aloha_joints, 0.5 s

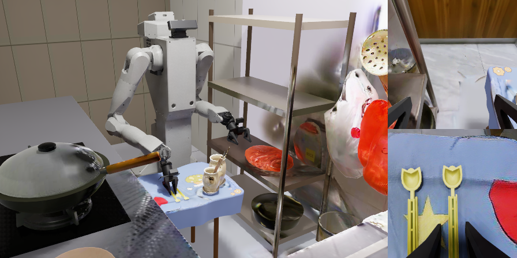R joints 11 -23 16 100 -40 -38 -30, 501 -234 16, 64 -4 -76, -6 -100 0, 26. L joints -32 5 2 -125 4 26 0, 435 245 187, 92 -1 -40, -1 -100 -1, 89. Camera 1936 -859 938, -83 43 -34, 46 89 0
[-0.558, 0.080, 0.033, -2.183, 0.076, 0.460, 0.003, 0.99, 0.200, -0.397, 0.282, 1.754, -0.704, -0.661, -0.516, 0.28]

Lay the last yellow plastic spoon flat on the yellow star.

[-0.561, 0.080, 0.033, -2.180, 0.076, 0.455, 0.003, 0.99, 0.249, -0.427, 0.274, 1.874, -0.678, -0.583, -0.537, 0.30]
